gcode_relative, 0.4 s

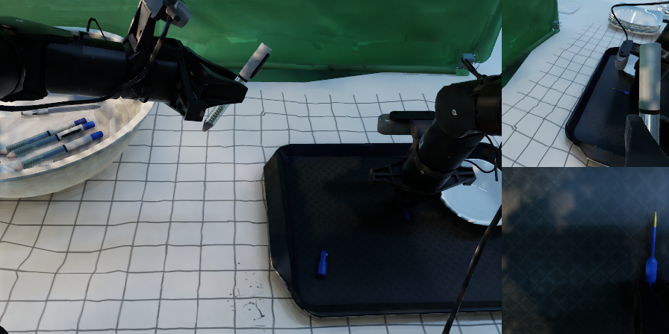R 404 -205 17, 17 1 -99, 4 -100 0, 6. L 412 59 219, 33 -87 -37, -92 -38 9, 13. Camera 9 48 518, 67 -3 -74, -1 -100 3

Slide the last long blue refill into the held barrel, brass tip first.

T1 G91 G1 X5.4 Y17.8 Z74.6 A-1.8 B-6.3 C5.1 S0.0
T2 G91 G1 X0.0 Y0.0 Z0.0 A0.0 B0.0 C0.0 S0.0
